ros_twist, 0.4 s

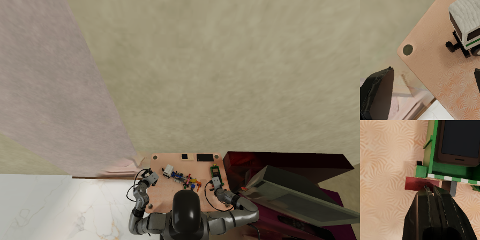R 241 -232 40, 51 -3 -86, 23 -96 17, 3. L 275 216 176, 77 -27 -57, -58 -66 -47, 71. Camera -55 50 1145, 64 0 -77, 2 -100 2

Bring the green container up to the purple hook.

right_twist: {linear: {x: -0.025, y: -0.001, z: 0.103}, angular: {x: 0.00, y: 0.00, z: 0.00}}
right_gripper: {position: 0.044}
left_twist: {linear: {x: 0.000, y: 0.000, z: 0.000}, angular: {x: 0.00, y: 0.00, z: 0.00}}
left_gripper: {position: 0.071}
